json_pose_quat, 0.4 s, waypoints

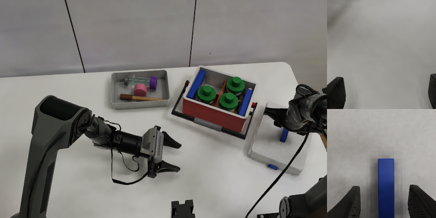R 290 -399 86, 34 -21 -92, -52 -85 0, 40. L 246 -53 36, -16 -89 -42, -98 18 1, 71. Camera -211 34 919, 58 -6 -81, -10 -99 0
{"right": {"position": [0.290, -0.399, 0.086], "rotation": [0.054, 0.942, -0.266, 0.197], "gripper": 0.040}, "left": {"position": [0.246, -0.053, 0.036], "rotation": [0.416, 0.543, -0.645, 0.342], "gripper": 0.071}}

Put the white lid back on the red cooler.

{"right": {"position": [0.290, -0.400, 0.063], "rotation": [0.053, 0.945, -0.266, 0.183]}, "left": {"gripper": 0.072}}
